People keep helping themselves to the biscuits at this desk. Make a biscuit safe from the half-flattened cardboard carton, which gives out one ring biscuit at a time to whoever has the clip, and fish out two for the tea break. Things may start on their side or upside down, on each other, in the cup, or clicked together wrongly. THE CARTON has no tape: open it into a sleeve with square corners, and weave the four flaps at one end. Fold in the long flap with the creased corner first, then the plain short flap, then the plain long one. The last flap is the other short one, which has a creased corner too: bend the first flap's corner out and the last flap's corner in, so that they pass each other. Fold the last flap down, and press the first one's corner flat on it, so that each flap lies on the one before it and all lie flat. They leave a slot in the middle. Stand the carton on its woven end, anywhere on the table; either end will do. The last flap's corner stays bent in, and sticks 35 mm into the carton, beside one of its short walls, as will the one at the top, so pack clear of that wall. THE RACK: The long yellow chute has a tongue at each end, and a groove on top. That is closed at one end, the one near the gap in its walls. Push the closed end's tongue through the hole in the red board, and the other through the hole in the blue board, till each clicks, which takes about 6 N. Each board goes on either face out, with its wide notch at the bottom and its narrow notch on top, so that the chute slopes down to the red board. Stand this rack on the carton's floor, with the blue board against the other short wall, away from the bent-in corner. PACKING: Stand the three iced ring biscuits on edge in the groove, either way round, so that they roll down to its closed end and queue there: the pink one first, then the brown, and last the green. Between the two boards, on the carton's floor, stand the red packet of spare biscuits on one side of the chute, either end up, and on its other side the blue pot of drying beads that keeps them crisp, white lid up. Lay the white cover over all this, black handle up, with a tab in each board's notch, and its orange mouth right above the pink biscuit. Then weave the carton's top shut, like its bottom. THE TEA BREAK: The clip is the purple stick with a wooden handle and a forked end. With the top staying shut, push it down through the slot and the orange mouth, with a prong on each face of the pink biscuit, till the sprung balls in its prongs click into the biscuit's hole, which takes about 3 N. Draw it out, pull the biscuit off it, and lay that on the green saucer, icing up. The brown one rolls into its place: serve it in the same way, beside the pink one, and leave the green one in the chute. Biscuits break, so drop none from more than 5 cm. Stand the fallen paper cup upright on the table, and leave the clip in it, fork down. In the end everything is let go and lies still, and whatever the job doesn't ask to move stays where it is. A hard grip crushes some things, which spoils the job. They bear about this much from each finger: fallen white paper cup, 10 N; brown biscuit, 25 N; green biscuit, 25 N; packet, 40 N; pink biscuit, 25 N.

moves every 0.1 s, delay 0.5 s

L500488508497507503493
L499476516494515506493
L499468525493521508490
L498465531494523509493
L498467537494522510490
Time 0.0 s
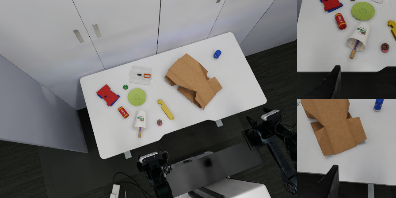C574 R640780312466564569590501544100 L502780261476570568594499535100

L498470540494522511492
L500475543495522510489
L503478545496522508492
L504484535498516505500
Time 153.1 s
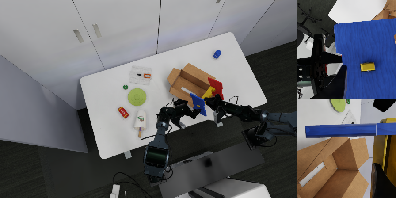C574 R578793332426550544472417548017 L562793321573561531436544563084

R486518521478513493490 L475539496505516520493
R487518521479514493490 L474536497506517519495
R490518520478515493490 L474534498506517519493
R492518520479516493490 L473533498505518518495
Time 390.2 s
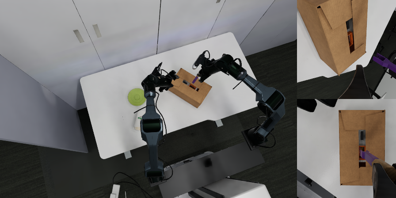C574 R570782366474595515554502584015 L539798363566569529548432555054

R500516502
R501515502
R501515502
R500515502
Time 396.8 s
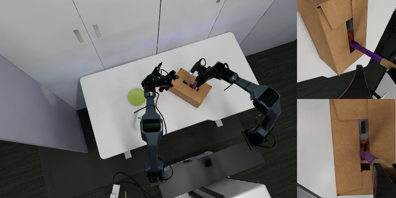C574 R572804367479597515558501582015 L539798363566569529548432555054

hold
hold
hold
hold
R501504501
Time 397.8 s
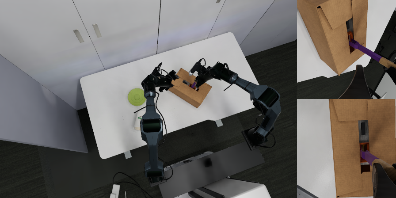C574 R572804367478596515558500582015 L539798363566569529548432555054

R500516502
R500515502
R500514502
R500513502
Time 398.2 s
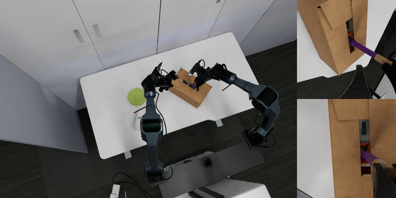C574 R572809367478596515557500582015 L539798363566569529548432555054

R500508501
R501509500
R503512499
R504514498
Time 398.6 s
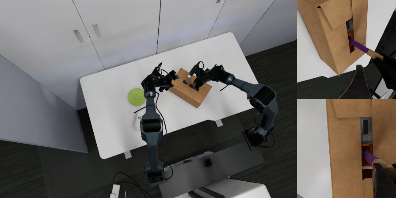C574 R572815367478596515557500582015 L539798363566569529548432555054

R504516498
R503514498
R504517498
R504516498
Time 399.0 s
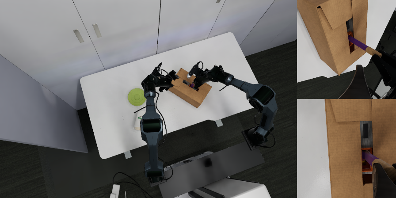C574 R571815368476596517557499582015 L539798363566569529548432555054

R504516498
R506516497497501498490
R506516497497501497490
R506516497497501497490
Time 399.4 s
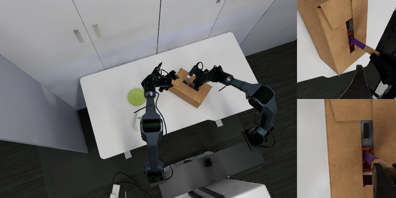C574 R571817368476596517557499582015 L539798363566569529548432555054

R506516497497501497490
R506516496497501498490
R506516496497501498490
R506516496497501497490
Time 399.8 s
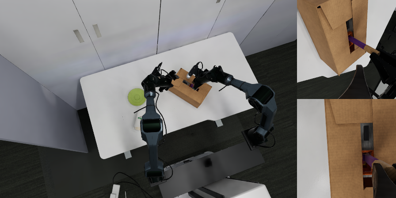C574 R570817369475595518557499582016 L539798363566569529548432555054

R506516496497501497490
R506516496497501497490
R506516496497501497490
R506516496497501497490
R506516496497501497490
R506516496497501497490
R506515496497501498490
R505509496497501497490
R504503496497500497490
R504497496497500497490
R504491496497500497490
R505486496497500498490
R505480497
R503484499
R502488500
R501490502
R501490502
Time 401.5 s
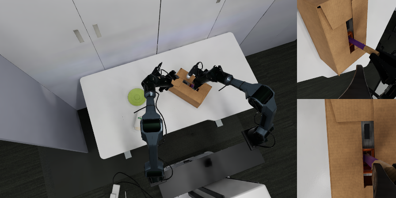C574 R571817368477596516557500582016 L539798363566569529548432555054

R501490502
R500490502
R500490502
R500490502
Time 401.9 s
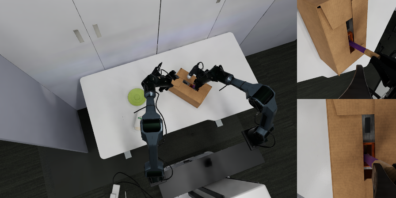C574 R572816367479597514557501582016 L539798363566569529548432555054

R500491502
R500493501
R500496500
R500498500
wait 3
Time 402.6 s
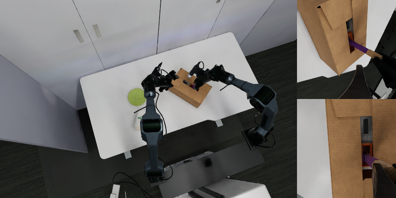C574 R572814367478596515557500582016 L539798363566569529548432555054

hold
R497500501
R495502501
R495505500
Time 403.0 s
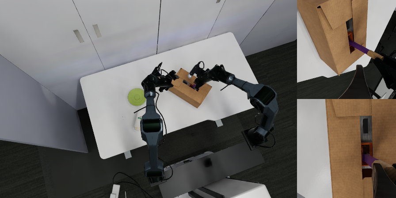C574 R572814367478596514557501582016 L539798363566569529548432555054

R496509499
R497513499
R497515500
R497516500
R497516500
R498515499
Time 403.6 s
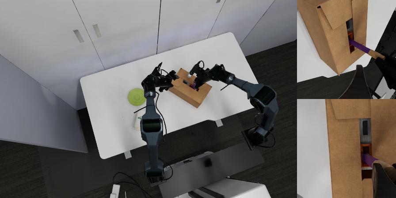C574 R572813368478596515557500582016 L539798363566569529548432555054

R498515499
R498515498
R498515498
R499512498
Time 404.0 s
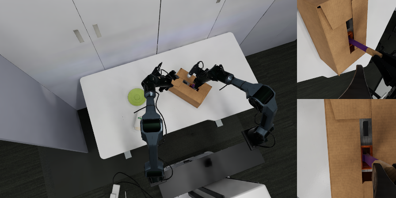C574 R571815368478596515557500582016 L539798363566569529548432555054

R499510497
R499509497
R499509497
R500509497
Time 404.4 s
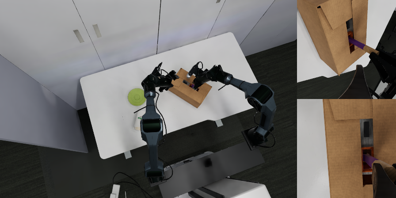C574 R571818368478596515557500582016 L539798363566569529548432555054

R500508497
R500505498
R501504498
R501504498
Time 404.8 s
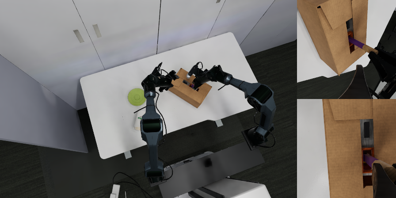C574 R571819369477596515557500582016 L539798363566569529548432555054

R501503498
R501503498
R501503498
R501503498
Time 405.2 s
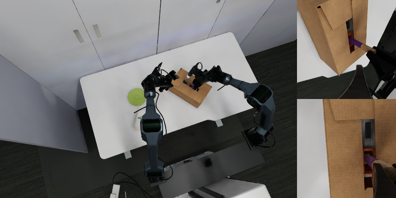C574 R571819368477596516557500582016 L539798363566569529548432555054

R501503498
R501503499
R501503499
R501502499
R501502499
R501502499
R501502499
R501502499
R501502499
R501502499
R501502499
R501502499
hold
R500496499
R499491500
R499486500
R498481501
R497475502
R497469503
R496464505503500502490
R495460506504500503490
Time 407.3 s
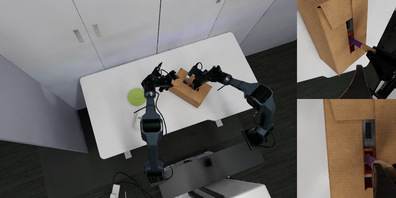C574 R571819368477596515557501582016 L539798363566569529548432555054

R495457506505500503490
R494456507505500504490
R494455507505500505490
R494454508506500505490
